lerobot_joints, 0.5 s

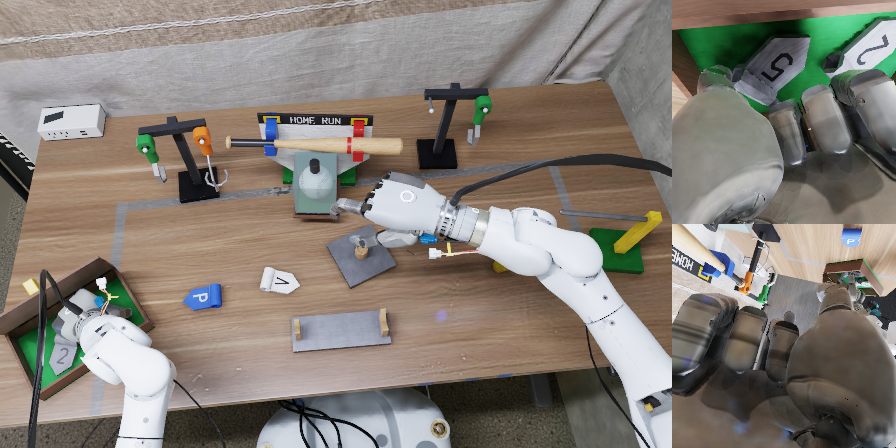R joints -40 -44 -19 -106 -32 36 17, 511 -1 272, 28 57 -78, -63 -50 -59, 37, tips -52 -136 240, -48 -183 240, -21 -138 141, 0 -139 138, 20 -145 131. L joints 59 28 5 -104 69 59 -45, 508 479 24, 11 -3 -99, 34 94 1, 52, tips -57 130 237, -55 193 237, -21 140 139, 0 142 135, 20 148 127. Camera 115 69 1030, 47 -6 -88, -13 -99 0
{"right_j1.pos": -40.2, "right_j2.pos": -43.8, "right_j3.pos": -19.1, "right_j4.pos": -106.4, "right_j5.pos": -31.5, "right_j6.pos": 35.7, "right_j7.pos": 17.4, "right_grip.pos": 39, "right_thumb_x.pos": -51.8, "right_thumb_y.pos": -136.2, "right_thumb_z.pos": 240.1, "right_index_x.pos": -47.9, "right_index_y.pos": -182.7, "right_index_z.pos": 240.1, "right_middle_x.pos": -20.6, "right_middle_y.pos": -137.7, "right_middle_z.pos": 140.9, "right_ring_x.pos": 0.3, "right_ring_y.pos": -139.1, "right_ring_z.pos": 137.9, "right_little_x.pos": 20.0, "right_little_y.pos": -145.0, "right_little_z.pos": 130.7, "left_j1.pos": 58.7, "left_j2.pos": 27.8, "left_j3.pos": 5.1, "left_j4.pos": -103.7, "left_j5.pos": 69.1, "left_j6.pos": 58.7, "left_j7.pos": -45.5, "left_grip.pos": 56, "left_thumb_x.pos": -56.9, "left_thumb_y.pos": 130.0, "left_thumb_z.pos": 236.9, "left_index_x.pos": -55.4, "left_index_y.pos": 193.0, "left_index_z.pos": 237.0, "left_middle_x.pos": -20.5, "left_middle_y.pos": 139.9, "left_middle_z.pos": 139.5, "left_ring_x.pos": 0.3, "left_ring_y.pos": 141.7, "left_ring_z.pos": 135.5, "left_little_x.pos": 19.5, "left_little_y.pos": 147.8, "left_little_z.pos": 127.1}

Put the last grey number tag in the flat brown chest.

{"right_j1.pos": -40.2, "right_j2.pos": -43.8, "right_j3.pos": -19.1, "right_j4.pos": -106.4, "right_j5.pos": -31.5, "right_j6.pos": 35.7, "right_j7.pos": 17.4, "right_grip.pos": 43, "right_thumb_x.pos": -51.8, "right_thumb_y.pos": -136.2, "right_thumb_z.pos": 240.1, "right_index_x.pos": -47.6, "right_index_y.pos": -181.9, "right_index_z.pos": 240.0, "right_middle_x.pos": -20.6, "right_middle_y.pos": -137.7, "right_middle_z.pos": 140.9, "right_ring_x.pos": 0.3, "right_ring_y.pos": -139.1, "right_ring_z.pos": 137.9, "right_little_x.pos": 20.0, "right_little_y.pos": -145.0, "right_little_z.pos": 130.7, "left_j1.pos": 64.4, "left_j2.pos": 31.6, "left_j3.pos": 1.1, "left_j4.pos": -113.7, "left_j5.pos": 71.3, "left_j6.pos": 59.4, "left_j7.pos": -52.4, "left_grip.pos": 61, "left_thumb_x.pos": -57.3, "left_thumb_y.pos": 128.8, "left_thumb_z.pos": 236.9, "left_index_x.pos": -55.4, "left_index_y.pos": 193.0, "left_index_z.pos": 237.0, "left_middle_x.pos": -20.6, "left_middle_y.pos": 140.0, "left_middle_z.pos": 139.4, "left_ring_x.pos": 0.2, "left_ring_y.pos": 141.7, "left_ring_z.pos": 135.5, "left_little_x.pos": 19.5, "left_little_y.pos": 147.8, "left_little_z.pos": 127.1}
